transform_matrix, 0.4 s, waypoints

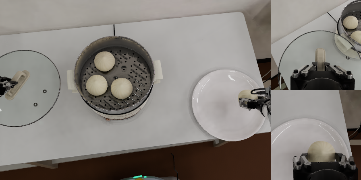R 491 -467 83, 46 0 -89, 2 -100 0, 72. L 551 398 308, 38 -26 -89, -56 -83 0, 18. Camera 188 18 1241, 31 -2 -95, -8 -100 0
right matrix: 0.888 0.016 0.460 0.491 0.016 -1.000 0.004 -0.467 0.460 0.004 -0.888 0.083; gripper: 0.072
left matrix: 0.735 -0.563 0.379 0.551 -0.501 -0.827 -0.257 0.398 0.458 -0.001 -0.889 0.308; gripper: 0.018

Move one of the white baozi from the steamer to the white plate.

right matrix: 0.889 0.015 0.457 0.488 0.016 -1.000 0.003 -0.473 0.457 0.005 -0.889 0.079; gripper: 0.070
left matrix: 0.733 -0.563 0.381 0.551 -0.502 -0.826 -0.255 0.398 0.459 -0.004 -0.889 0.308; gripper: 0.000
